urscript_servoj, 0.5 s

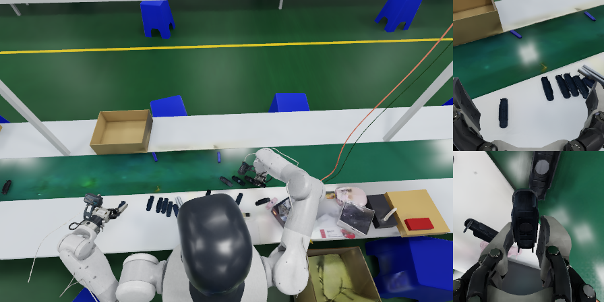R joints 25 -69 -66 -75 24 -27 49, 490 -251 58, 0 1 -100, 85 -53 0, 27. L joints 109 -73 -146 -119 19 -49 -66, 351 451 247, 90 -34 -28, -35 -94 0, 126. Camera -102 -30 1280, 56 -3 -83, -6 -100 0
servoj([0.4445, -1.2073, -1.1521, -1.3084, 0.4229, -0.4629, 0.8567]) # right
rq_move(200) # right
servoj([1.9072, -1.2787, -2.5501, -2.0774, 0.3240, -0.8540, -1.1526]) # left
rq_move(0) # left

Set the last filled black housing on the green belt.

servoj([0.2370, -1.2332, -1.1542, -0.9694, 0.4916, -0.5168, 0.8874]) # right
rq_move(221) # right
